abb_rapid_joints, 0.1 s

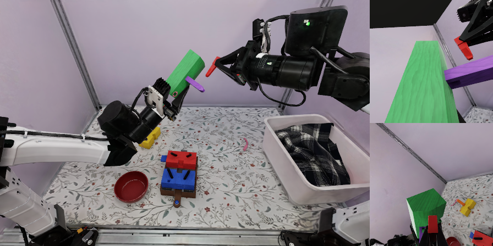R joints 55 79 99 -31 9 48, 249 -71 484, 69 71 -16, 43 -57 -70, 9. L joints -55 89 53 64 -8 32, 271 32 416, 58 -65 49, -50 -76 -42, 44. Camera -172 9 649, 77 2 -64, 2 -100 -1
T_ROB_R: MoveAbsJ [55.4,78.7,98.8,-30.5,9.2,47.5], vmax, fine, tool0;
T_ROB_R: g_MoveTo 9.0;
T_ROB_L: MoveAbsJ [-55.1,88.5,53.3,64.1,-7.6,32.1], vmax, fine, tool0;
T_ROB_L: g_MoveTo 44.0;

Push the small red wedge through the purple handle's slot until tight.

T_ROB_R: MoveAbsJ [57.2,78.4,97.8,-25.1,11.1,48.7], vmax, fine, tool0;
T_ROB_R: g_MoveTo 0.0;
T_ROB_L: g_MoveTo 0.0;
